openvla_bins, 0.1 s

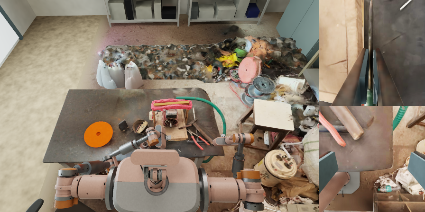R 418 261 1300, 2 30 95, 100 -1 -2, 78. L 51 250 1363, 36 37 86, 2 91 -40, 4. Camera 1345, -3 -57 -82

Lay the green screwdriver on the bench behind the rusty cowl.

128 128 128 128 128 128 255 108 123 125 127 128 126 0
